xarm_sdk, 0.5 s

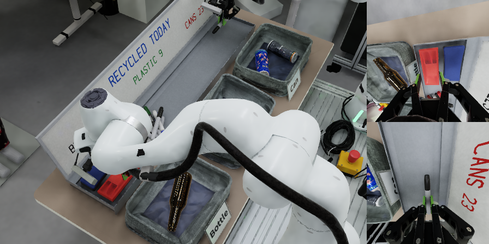R 642 -389 96, 0 1 -100, 100 0 0, 14. L 586 408 99, -7 0 -100, 100 -2 -7, 56. Camera 98 865 1199, 30 -52 -80, -86 -51 1
right.set_servo_cartesian([642.2, -389.2, 96.2, 180.0, -0.8, 89.8])
right.set_gripper_position(138)
left.set_servo_cartesian([586.3, 408.0, 98.8, -176.2, 0.1, 89.0])
left.set_gripper_position(541)

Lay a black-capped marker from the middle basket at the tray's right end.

right.set_servo_cartesian([654.2, -406.6, 85.0, 180.0, -0.1, 89.4])
right.set_gripper_position(0)
left.set_servo_cartesian([586.3, 408.0, 98.5, -176.2, 0.2, 89.0])
